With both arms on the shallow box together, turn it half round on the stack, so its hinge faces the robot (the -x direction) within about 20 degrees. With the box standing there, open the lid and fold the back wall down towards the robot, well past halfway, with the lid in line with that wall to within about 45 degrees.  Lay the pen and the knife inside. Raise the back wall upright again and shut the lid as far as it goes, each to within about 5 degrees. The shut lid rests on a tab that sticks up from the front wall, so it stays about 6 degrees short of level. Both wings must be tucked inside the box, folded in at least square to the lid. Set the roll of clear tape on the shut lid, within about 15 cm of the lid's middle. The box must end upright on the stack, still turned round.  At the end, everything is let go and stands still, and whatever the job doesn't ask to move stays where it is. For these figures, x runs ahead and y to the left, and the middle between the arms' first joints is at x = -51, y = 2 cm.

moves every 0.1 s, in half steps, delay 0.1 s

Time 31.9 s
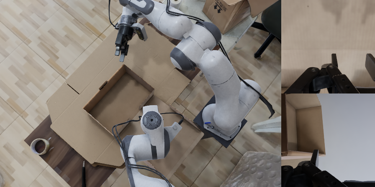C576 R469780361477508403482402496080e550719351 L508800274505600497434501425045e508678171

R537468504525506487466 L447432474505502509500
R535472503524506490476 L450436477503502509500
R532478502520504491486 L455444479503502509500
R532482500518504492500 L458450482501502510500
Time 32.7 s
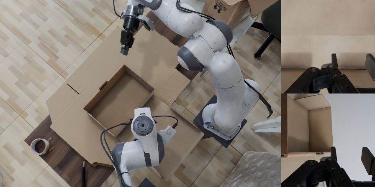C576 R476773366475525406475405482040e556708346 L499785270504600500434502425045e511682157

R519492494513502494500 L473476490501502508500
R519492494513502496500 L473476490501502508500
R520492496513502496500 L473476490501500508500
R517494494511502496500 L475480489501500508500
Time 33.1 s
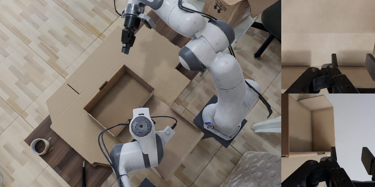C576 R477772367475528407474406479040e557706345 L498783270504600500434503425045e512683155

R515496493509502497500 L478484491499500509500
R514498491508502497500 L480488492499500509500
R511500490507502496500 L481492494499500509500
R511500490507502496500 L482492496499500509500
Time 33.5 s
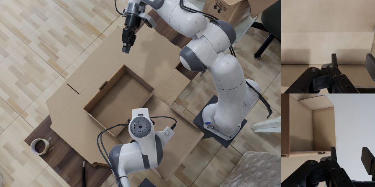C576 R477771367475529408473406477040e557704344 L497781269503600500434503425045e512683154

R509498490506500498500 L482494496499500509500
R508496491 L486494496500500506500
R505498496 L492496496
L497498497
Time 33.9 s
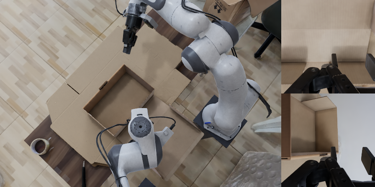C576 R479771366475532409472407475040e558702342 L495781269501600500433501425045e513684154

hold
R499504503
R499504503
R499502503
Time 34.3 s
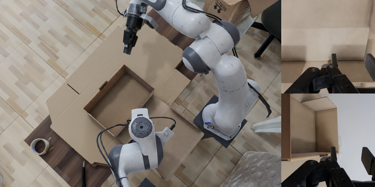C576 R479771366475532409472407475040e559701342 L495780268500600500433500426045e513684153

R499502503
R499502503
R499502503
R499502503
R499502503
R499502503
R499502503
R499502503
R497502503
hold
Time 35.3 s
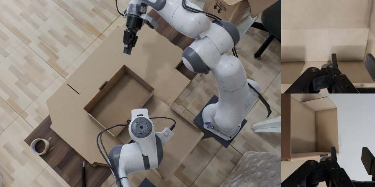C576 R479771366475532409472407475040e559702342 L495780268500600500433500426045e513684153

R497500503
hold
hold
hold
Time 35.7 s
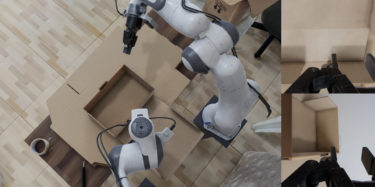C576 R479771366475533409472407474040e559702342 L495780268500600500433500426045e513684153

hold
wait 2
R525508513510498499500 L480500492500504500505
R548518524520496497500 L460502482500510500506
R569526536528494497500 L440502474500516500500
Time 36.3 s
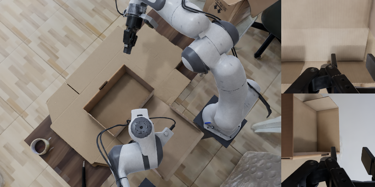C576 R479772366476533409472408474040e558702342 L495780268500600500433500425047e513684153

R577528540534496495500 L430502467502522499500
R580526538537496496500 L428500463502524499500
R581524534537496498500 L430500460502524499500
R584526529535494499500 L432500460500524500500
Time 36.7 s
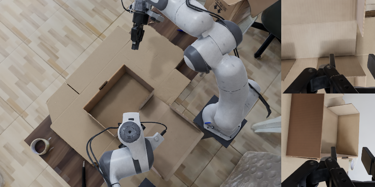C576 R490778375481549415471414458040e561700341 L484781264500600500429500430051e514685151

R584526524535494499500 L432500460500526500500
R584530523535494499500 L431502458500526500500
R584530523535494499500 L433502457497526499500
R583530521537494498500 L435506456497526499500
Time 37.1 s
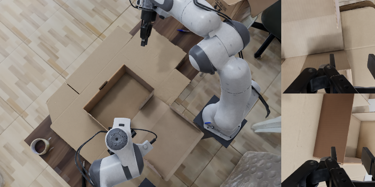C576 R501782383485563424471423443040e565695339 L474781259499600501422500437051e514686149

R583530521537494498500 L435508456497526499500
R582528519537494498500 L436510454497526499500
R582528519535494499500 L438514453499526498500
R583528521535492499500 L439518455499526498500e494504487
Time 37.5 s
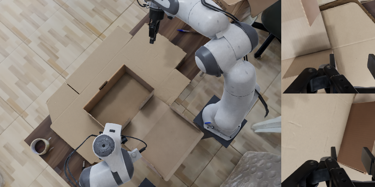C576 R513788390489576436471436429040e570691335 L464783254500600500417500445051e515686149

R583528521535492499500 L440520455500526500500e492504490
R583530521535492499500 L442524458502526499500
R582530519536492501500 L442528460502526499500
R582528519536492501500 L444532458502526499500
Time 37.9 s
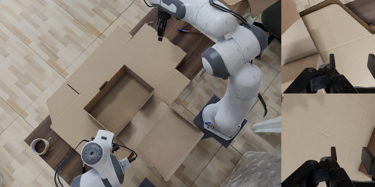C576 R523792396493585448473448419040e574687331 L456785248500600499412500452051e514687148

R580528519536492501500 L444534458502526499500
R580528519534492501500 L446538459500526500500
R578528518534490501500 L446542459500526500500
R578528518534490501500 L446546459500526500500
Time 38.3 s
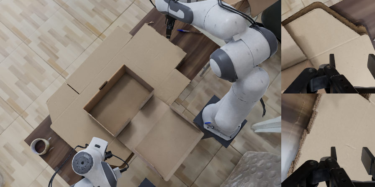C576 R536798404497594465475466409040e580684327 L447790241500600501407500462051e513687147

R578528518536490501500 L446550459499526498500
R578526518536490501500 L448552458497526499500
R578526518534490501500 L449552456497524499500
R576526519534490501500 L449552456497524499500
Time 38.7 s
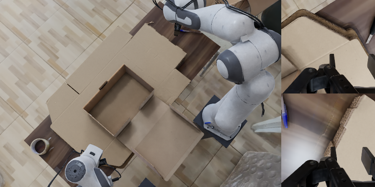C576 R547803411501598483478483404040e585681324 L440796235500600501404500471051e512686149

R577526521534490501500 L449552456497524499500
R577526521534490501500 L449554456498524501500
R577526521534490501500 L449554454498524501500
R572524518532490502500 L451552455497524499500
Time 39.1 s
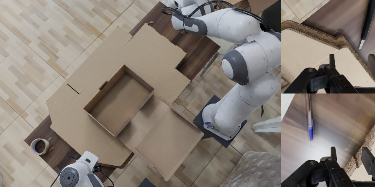C576 R557808417503600498482498402040e588680323 L434802230500600501402500479051e510684152

R563520513528492503500 L457548460497522499500
R551516508525492504500 L461540465496520499500
R533508497516494505500 L470528474496516499500
R526504496514494504500 L471524478496514499500
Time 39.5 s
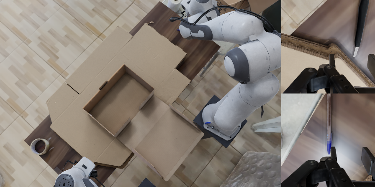C576 R568813423505599514485514402040e590680323 L429809224500600502401500488051e506682156

R522502497512494504500 L471520478496512501500
R523502499512496504500 L470518479496512501500e472492516
R525502498511496503500 L471516478496512501500e473494515
R524504496511496503500 L473514482497510499500
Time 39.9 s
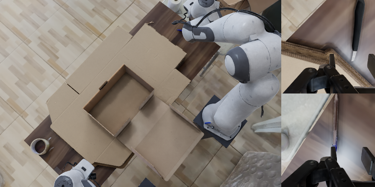C576 R570814425504598519487520403040e591680323 L427811222500600501400500491051e504681158

R522504497509496503500 L477512487497510499500
R522506497509496503500 L475512489497510499500
R520506497509496501500 L475512489496512499500
R517506494507498502500 L478510491496510499500
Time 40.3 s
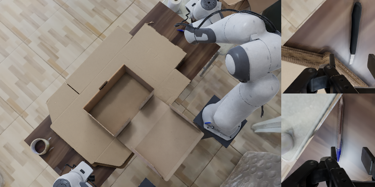C576 R573814426504597523488523403040e592680324 L425813220500600502400500492051e502681158

R512504492 L480508492496510499500
R508502491 L484506495496508501500
R508502491 L484504495496508501500
R508502491 L486504496496506501500
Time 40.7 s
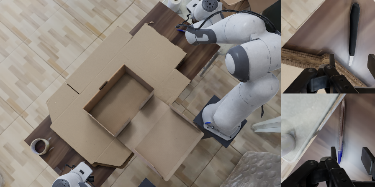C576 R574815427504597525488525404040e592680324 L424813220500600502400500494051e501680159

R508502491 L486504496496506499500
R506500492 L488504496497506499500
R504498492 L491502497
R500496494 L495502497
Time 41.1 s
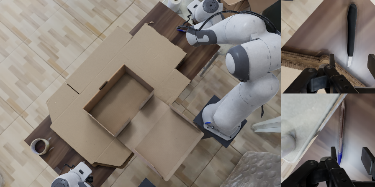C576 R575815426504597526488526404040e592680324 L423814219500600501400500496051e500680160

R498494494
R497494497
R497494497
R497496499
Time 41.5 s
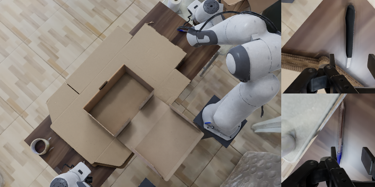C576 R575815426503597526489526404040e592680324 L422814219500600500400500497051e499680161

hold
hold
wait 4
R501528510489500499500 L496526499500498500500
R505554521481502500500 L486554496500496500500
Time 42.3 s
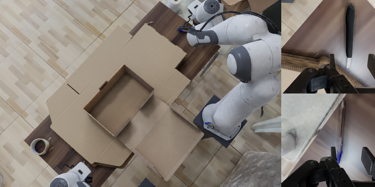C576 R575815426502597526489526404040e592680324 L422814219500600500400500497051e498680162

R507580534475504500500 L481582494500494500500
R506598549472504499500 L480602490497494499500
R503610552470504499500 L482612491496494499500
R499618549470504499500 L484614489494496500500
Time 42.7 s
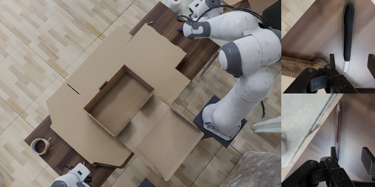C576 R577822427501599516487516402040e587683330 L420823219500600504400500494051e491678170

R496616539473502501500 L485610486490498501500
R492614532475502502500 L485604482489500504500
R489592525482502504500 L482582479487502504500e457534687
R487572519487502504500 L482564479487502504500e465534647
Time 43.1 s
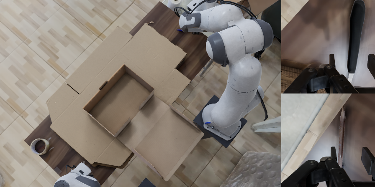C576 R578836431502600505487505401040e580692343 L420836220502600506400502492051e481679192

R485548513491502503500 L485546482489502504500
R484532508493502504500 L486528484491502503500
R483522506495504504500 L487514485
R484520501496504506500 L490508489
